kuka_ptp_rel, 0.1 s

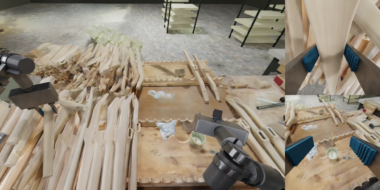R joints 139 -86 24 115 -10 -125 -107, 420 -286 267, 77 -28 -57, -34 -94 1, 74. L joints -145 -68 121 -68 -37 105 -40, 505 460 205, 10 2 -99, 37 -93 2, 48. Torso joints 360. Base. Camera 56 0 717, 75 0 -66, 0 -100 1

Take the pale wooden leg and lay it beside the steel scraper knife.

R: GRIP(74.0)
L: PTP_REL {A1 -2.08, A2 -0.47, A3 -0.48, A4 -1.66, A5 -0.86, A6 3.40, A7 -2.79}
L: GRIP(4.1)
